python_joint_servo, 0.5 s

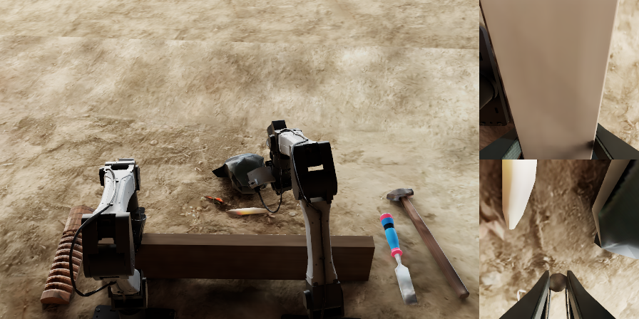R joints 14 124 96 -48 0 -98, 456 -118 41, 23 5 -97, 90 36 23, 18. L joints 7 63 50 -78 0 -85, 147 249 115, -2 1 -100, 100 4 -2, 40. Camera -841 -82 1266, 76 5 -65, 6 -100 0
right.servo_j([0.245, 2.161, 1.671, -0.840, 0.005, -1.705])
right.gripper.move(0.018)
left.servo_j([0.123, 1.096, 0.870, -1.358, -0.006, -1.490])
left.gripper.move(0.040)

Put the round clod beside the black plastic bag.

right.servo_j([0.240, 2.227, 1.674, -0.800, 0.009, -1.718])
right.gripper.move(0.012)
left.gripper.move(0.000)
